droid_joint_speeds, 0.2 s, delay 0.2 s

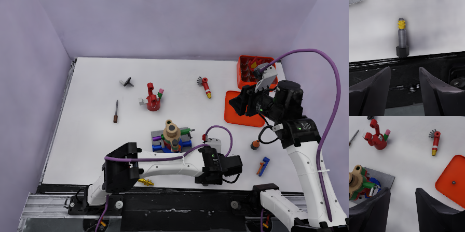R joints 7 56 65 -34 -23 2, 284 -199 316, 78 49 -39, 46 -87 -19, 34. L joints -81 119 98 -59 -18 -76, 87 -115 80, 34 -10 -93, -8 -99 8, 39. Camera -166 15 965, 51 0 -86, 0 -100 0

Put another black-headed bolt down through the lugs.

[0.04, 0.01, 0.01, -0.02, 0.06, 0.01, 0.61, -0.05, 0.11, 0.06, -0.02, -0.07, -0.02, 0.55]
